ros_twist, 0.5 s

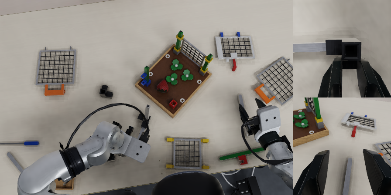R 290 -236 98, 92 18 -35, 21 -97 7, 43. L 204 109 34, -12 -22 -97, -88 48 0, 17. Camera 81 62 938, 29 -2 -96, -8 -100 0

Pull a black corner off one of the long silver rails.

right_twist: {linear: {x: -0.062, y: -0.012, z: -0.093}, angular: {x: 0.04, y: 0.36, z: -0.24}}
right_gripper: {position: 0.044}
left_twist: {linear: {x: 0.000, y: 0.000, z: 0.000}, angular: {x: 0.00, y: 0.00, z: 0.00}}
left_gripper: {position: 0.000}
